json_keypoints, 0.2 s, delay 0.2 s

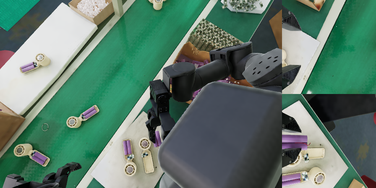R 101 23 141, -49 41 -77, 56 82 8, 35. L 232 349 178, -11 -7 -99, 58 -82 0, 75. Camera 164 58 851, 17 -18 -97, -72 -70 0
{"right": {"points": [160.3, -26.5, 232.9, 85.7, 0.2, 138.7, 116.5, 45.3, 143.0]}, "left": {"points": [244.9, 358.0, 296.8, 259.4, 310.2, 177.7, 204.6, 388.0, 177.9]}}

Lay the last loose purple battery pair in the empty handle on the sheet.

{"right": {"points": [134.1, 64.1, 211.3, 73.1, 81.4, 107.1, 98.6, 117.3, 107.4]}, "left": {"points": [244.7, 358.2, 296.7, 259.4, 310.1, 177.7, 204.3, 388.4, 177.8]}}
